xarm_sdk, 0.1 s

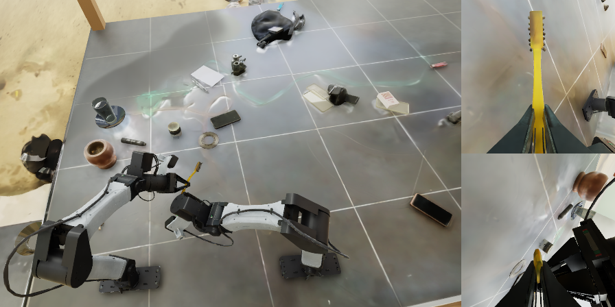R 231 119 236, 65 49 -58, 20 62 76, 7. L 285 108 235, 19 -76 -62, -34 -64 69, 10. Camera -121 -50 1047, 54 -2 -84, -7 -100 -2
right.set_servo_cartesian([230.5, 119.1, 236.2, 127.2, 18.0, 140.2])
right.set_gripper_position(62)
left.set_servo_cartesian([284.9, 108.1, 234.8, 131.9, -22.2, -4.7])
left.set_gripper_position(90)

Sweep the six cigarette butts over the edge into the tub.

right.set_gripper_position(260)
left.set_servo_cartesian([286.5, 109.4, 234.5, 132.6, -22.6, -4.9])
left.set_gripper_position(0)
